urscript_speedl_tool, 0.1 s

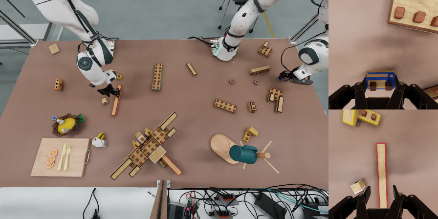R -378 860 417, 0 100 0, 100 0 -8, 60. L 930 921 593, 5 97 25, -98 0 20, 64. Camera 939, -2 94 34, 100 2 0

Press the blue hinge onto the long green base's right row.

speedl(in_tool([0.000, 0.000, 0.000, 0.00, 0.00, 0.00]), a=5) # right
rq_move(86) # right
speedl(in_tool([0.005, 0.007, -0.031, -0.02, 0.00, -0.08]), a=5) # left
rq_move(187) # left
